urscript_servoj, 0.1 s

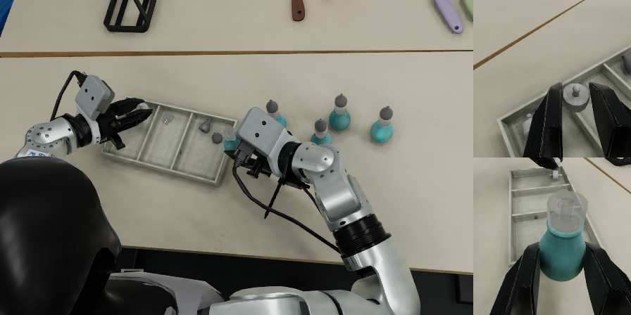R joints -22 -44 9 -19 32 30 45, 283 -72 87, 41 83 -37, 89 -45 -1, 28. L joints -38 39 -8 -1 -20 37 -41, 367 103 71, 58 -66 -47, -74 -67 1, 19. Camera -8 -203 742, 37 18 -91, 4 -98 -18
servoj([-0.3798, -0.7739, 0.1564, -0.3275, 0.5562, 0.5179, 0.7880]) # right
rq_move(168) # right
servoj([-0.6607, 0.6815, -0.1436, -0.0215, -0.3525, 0.6478, -0.7141]) # left
rq_move(196) # left

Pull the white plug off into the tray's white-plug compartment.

rq_move(255) # right
servoj([-0.6364, 0.6581, -0.1572, 0.1420, -0.2971, 0.4963, -0.7285]) # left
rq_move(255) # left
